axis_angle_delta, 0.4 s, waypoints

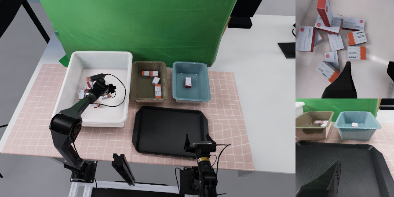R 172 -286 139, 95 5 -31, 6 -100 1, 100. L 424 243 118, 45 17 -87, 36 -93 1, 65. Camera -142 -46 1029, 51 3 -86, 6 -100 1

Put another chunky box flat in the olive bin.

right position: 0.0 0.0 0.0
left position: 0.3 0.7 -1.6; rotation: 0.67 -0.74 0.08 1.2; gripper: 6.6
